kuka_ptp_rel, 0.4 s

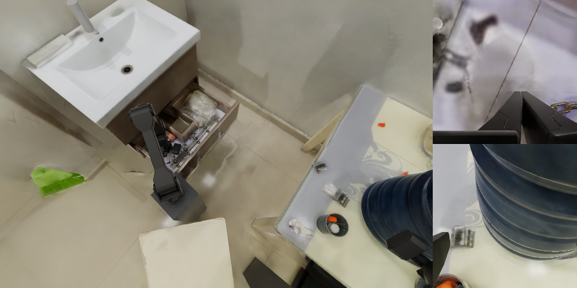R joints 0 71 74 -45 -1 0, 353 -306 645, 74 2 -67, 2 -100 0, 86. L joints 64 158 71 -12 -7 -147, 116 587 110, -17 -9 -98, -51 86 1, 0. Camera 36 108 1196, 27 26 -93, 69 -73 0

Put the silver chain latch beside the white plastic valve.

L: PTP_REL {A1 -2.46, A2 -1.20, A3 -1.52, A4 2.24, A5 -3.13, A6 21.82}
L: GRIP(15.0)
